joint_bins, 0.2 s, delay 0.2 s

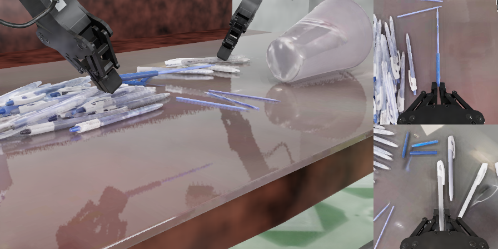R joints 27 19 -66 -70 43 41 -9, 413 -22 38, 35 30 -89, 65 -76 0, 9. L joints -9 56 48 -75 -5 -12 -51, 269 263 59, 0 -57 -82, -100 -1 1, 4. Camera -132 496 160, 74 -60 -30, -63 -77 -1

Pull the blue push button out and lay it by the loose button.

128 128 128 129 128 127 129 0 128 128 128 128 128 128 128 0
